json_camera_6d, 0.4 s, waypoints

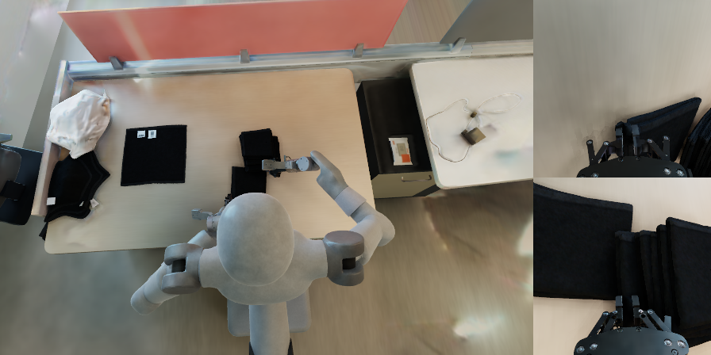R 9 -43 1326, -65 5 76, -6 -100 2, 12. L -162 115 1300, 4 -22 98, -12 -97 -21, 12. Camera 1291, -1 -31 -95
{"right": {"position": [0.009, -0.043, 1.326], "rotation": [-0.755, 0.032, -0.655, -0.057, -0.998, 0.017], "gripper": 0.012}, "left": {"position": [-0.162, 0.115, 1.300], "rotation": [-0.992, 0.108, 0.069, -0.120, -0.970, -0.209], "gripper": 0.012}}

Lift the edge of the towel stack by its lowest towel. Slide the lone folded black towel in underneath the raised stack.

{"right": {"position": [0.009, -0.044, 1.326], "rotation": [-0.754, 0.034, -0.657, -0.057, -0.998, 0.014], "gripper": 0.000}, "left": {"position": [-0.120, 0.070, 1.314], "rotation": [-0.976, 0.214, 0.049, -0.219, -0.952, -0.215], "gripper": 0.000}}
